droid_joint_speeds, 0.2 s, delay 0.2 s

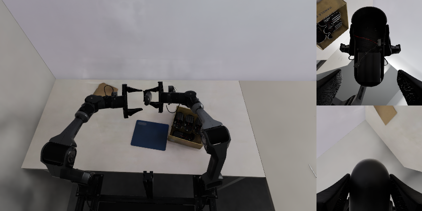R joints 15 108 -78 87 58 19, 392 13 275, 22 94 -25, -65 -5 -76, 59. L joints -9 84 -64 -85 58 -26, 331 51 329, 30 -92 -24, 66 3 75, 87. Camera -166 -36 1053, 54 -1 -84, 2 -100 2

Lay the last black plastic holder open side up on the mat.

[0.00, 0.00, 0.00, 0.00, 0.00, 0.00, 0.60, -0.11, 0.08, -0.08, 0.00, -0.11, -0.01, 0.36]
